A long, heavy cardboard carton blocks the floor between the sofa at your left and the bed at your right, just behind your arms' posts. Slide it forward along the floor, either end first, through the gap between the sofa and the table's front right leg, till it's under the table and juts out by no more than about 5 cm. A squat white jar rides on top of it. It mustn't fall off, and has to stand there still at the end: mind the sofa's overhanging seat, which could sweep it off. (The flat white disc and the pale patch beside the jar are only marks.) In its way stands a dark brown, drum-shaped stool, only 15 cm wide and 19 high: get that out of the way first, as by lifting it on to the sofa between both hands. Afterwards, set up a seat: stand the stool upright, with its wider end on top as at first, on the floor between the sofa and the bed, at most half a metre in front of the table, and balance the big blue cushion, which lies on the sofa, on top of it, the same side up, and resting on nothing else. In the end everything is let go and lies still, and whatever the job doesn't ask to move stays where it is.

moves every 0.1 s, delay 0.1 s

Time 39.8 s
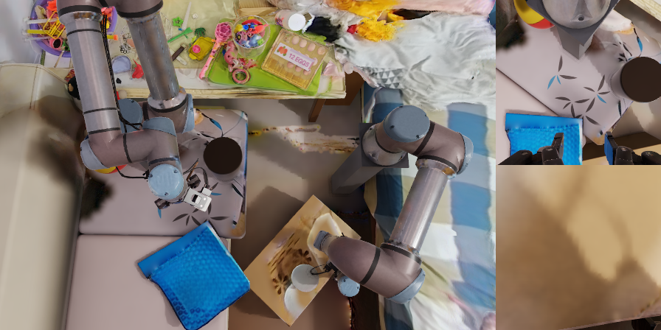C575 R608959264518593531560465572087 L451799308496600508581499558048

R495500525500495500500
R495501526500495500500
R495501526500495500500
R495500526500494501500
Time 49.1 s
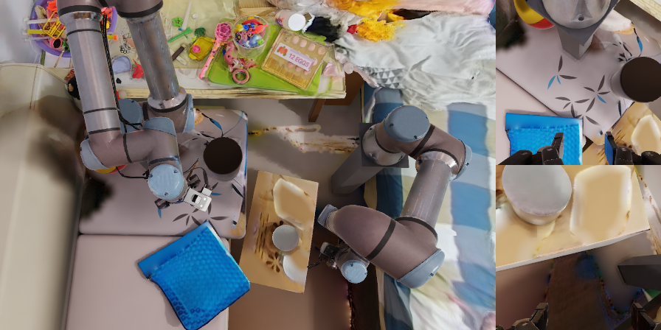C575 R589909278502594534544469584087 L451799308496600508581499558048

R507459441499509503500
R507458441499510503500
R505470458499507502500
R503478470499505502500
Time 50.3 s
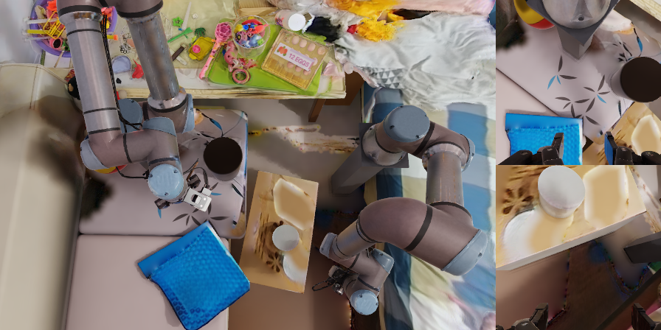C575 R592894256503595533555472578087 L451799308496600508581499558048

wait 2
R496503498500502500500
R485511488500508502500
R467523474499517505500
R446538461498528507500
R425553450497539510500
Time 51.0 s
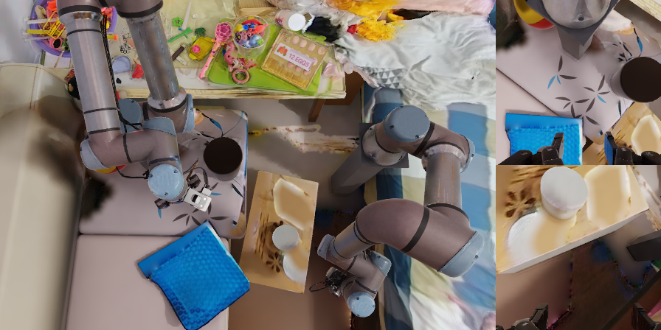C575 R588896253503595532560473575087 L451799308496600508581499558048

R407565444496548513500
R423554457497540510500
R414561459497544511500
R407566463497547512500
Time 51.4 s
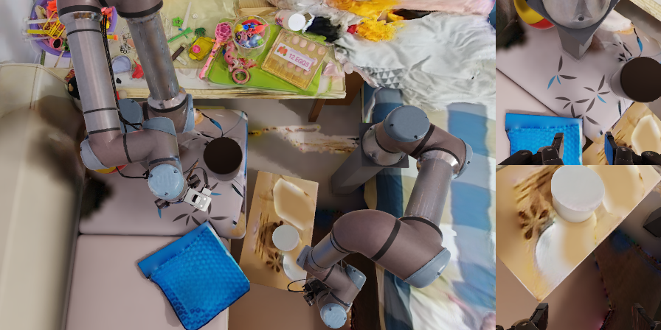C575 R569909240504596528584482551087 L451799308496600508581499558048

R398573467497551513500
R418559476498541510500
R419559483498541509500
R426555489498538508500
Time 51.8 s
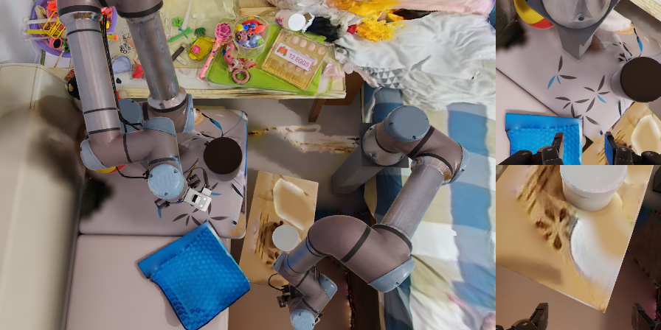C575 R547924232504597524598492516087 L451799308496600508581499558048

R432551493498536508500
R445542497499529506500
R463529499499520504500
R479518501500512502500
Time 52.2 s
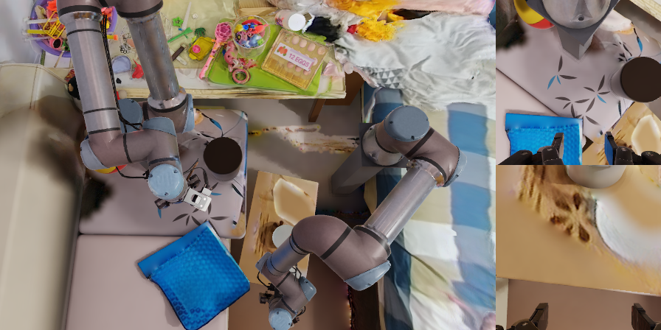C575 R530936229504598521599498487087 L451799308496600508581499558048

R490510502500506501500
R496506502500503500500
R499504502
R500503502
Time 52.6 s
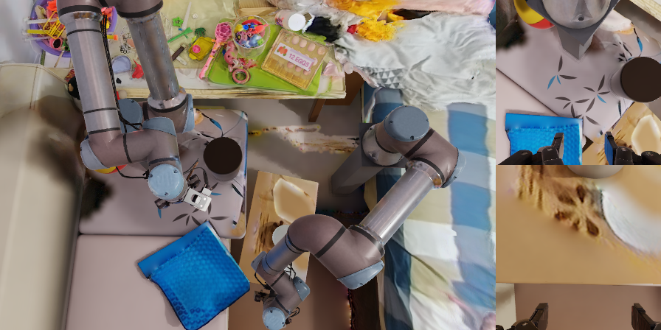C575 R526938229504598520598500480087 L451799308496600508581499558048

R500502502
R500502502
hold
hold
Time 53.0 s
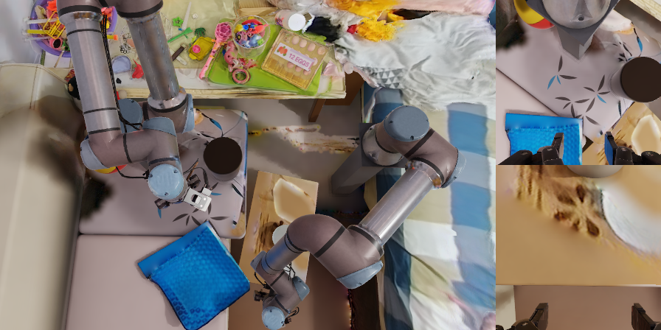C575 R526939230505598520598500479087 L451799308496600508581499558048

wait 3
R500505499
R500511499
R499517498500499500500
R499518498
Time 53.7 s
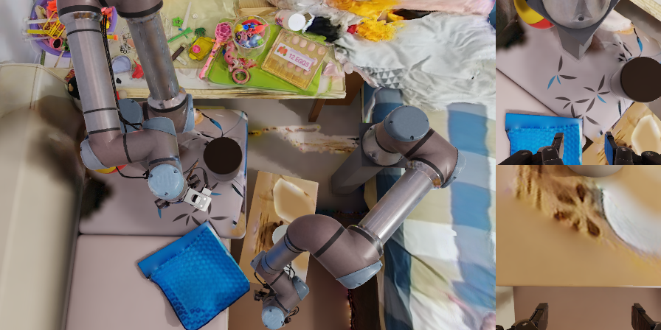C575 R526940230505598520598499479087 L451799308496600508581499558048

R499518498
R499517498
R499516499500499500500
R500516499
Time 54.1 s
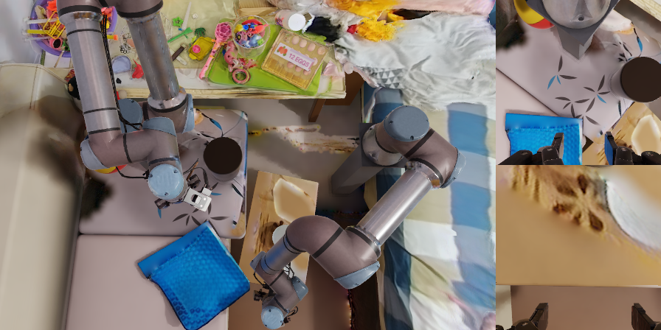C575 R526945229505598520598499480087 L451799308496600508581499558048

R500517500
R500518500
R500519501
R500521502
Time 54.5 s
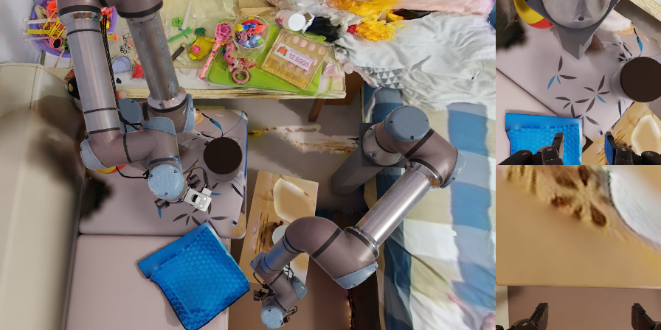C575 R526949230505598520598499481087 L451799308496600508581499558048

R500517502
R501516505
R501515508
R502512513
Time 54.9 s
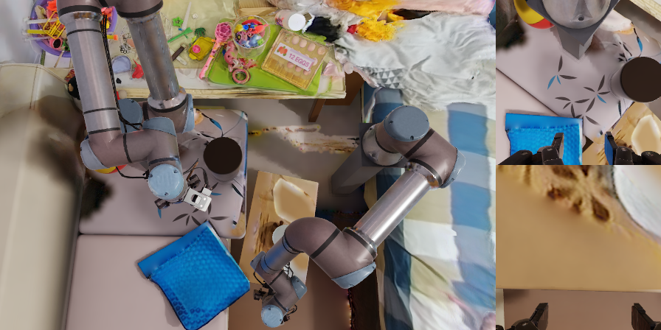C575 R526953230505598520598499481087 L451799308496600508581499558048

R502508516
R505505520500499501500
R507503522
R508501522
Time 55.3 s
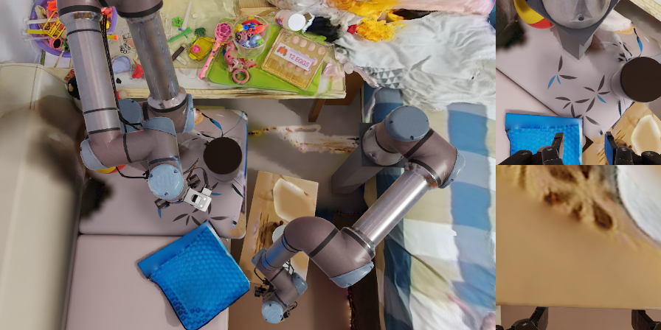C575 R527956233504598520598499481087 L451799308496600508581499558048

R509500524501498500500
R509499525
R509499524
R507499520501498500500
